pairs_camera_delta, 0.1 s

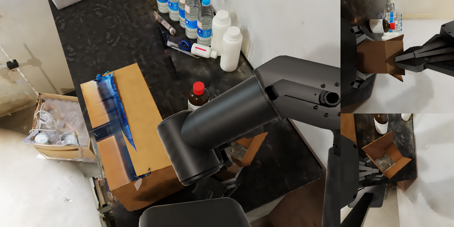R 147 126 839, 42 37 83, 29 81 -51, 0. L 168 139 937, 54 -77 34, 84 44 -33, 84. Camera 997, -7 -50 -87

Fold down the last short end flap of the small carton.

R: position x=+16 y=-15 z=+11 rotation rx=+0.8 ry=+1.2 rz=-3.1 | L: position x=+0 y=+1 z=+0 rotation rx=+0.0 ry=+0.1 rz=+0.0 grip=-18
